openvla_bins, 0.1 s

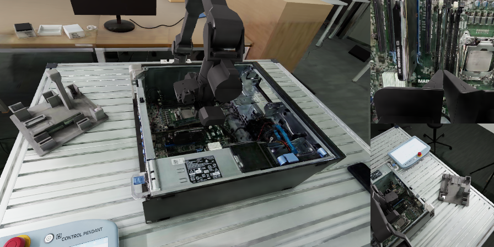R 36 -25 542, -20 66 72, -25 -75 61, 0. Camera 483, 13 -66 -74

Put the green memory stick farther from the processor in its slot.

128 127 127 128 128 128 0
